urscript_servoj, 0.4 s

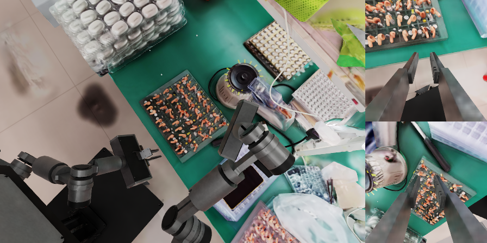R joints 165 -103 -67 -47 -22 106 67, 673 -228 178, 21 9 -97, -92 -31 -23, 21. L joints -85 -127 160 -85 38 90 -37, 443 -88 80, 49 -26 -83, -40 -92 5, 19. Torso joints 595. Base. Camera 462 -200 903, 16 15 -98, 67 -74 0
servoj([2.8792, -1.8043, -1.1763, -0.8139, -0.3812, 1.8419, 1.1616]) # right
rq_move(196) # right
servoj([-1.4889, -2.2184, 2.7968, -1.4894, 0.6657, 1.5733, -0.6484]) # left
rq_move(204) # left
set_torso([0.595])
set_base([0.000, 0.000, 0.0000])

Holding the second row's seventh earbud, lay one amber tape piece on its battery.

rq_move(205) # left
set_base([0.016, -0.011, 0.0267])
